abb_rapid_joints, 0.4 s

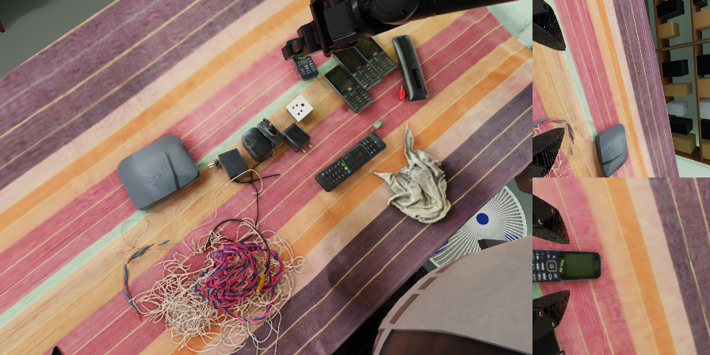R joints -70 -46 97 -83 -128 11 -52, 553 -283 40, 40 -15 -91, -34 -94 0, 60. L joints 13 16 46 -131 -18 54 -81, 371 454 219, 74 -29 -60, -38 -93 -1, 92. Camera 233 114 771, 19 -16 -97, -66 -75 0
T_ROB_R: MoveAbsJ [-70.3,-46.4,96.8,-83.1,-128.2,11.4,-51.8], vmax, fine, tool0;
T_ROB_R: g_MoveTo 60.2;
T_ROB_L: MoveAbsJ [13.1,16.2,46.1,-130.9,-18.1,53.7,-80.6], vmax, fine, tool0;
T_ROB_L: g_MoveTo 92.4;

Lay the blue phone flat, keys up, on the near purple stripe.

T_ROB_R: MoveAbsJ [-70.3,-46.2,96.8,-83.1,-128.3,11.4,-51.9], vmax, fine, tool0;
T_ROB_R: g_MoveTo 61.2;
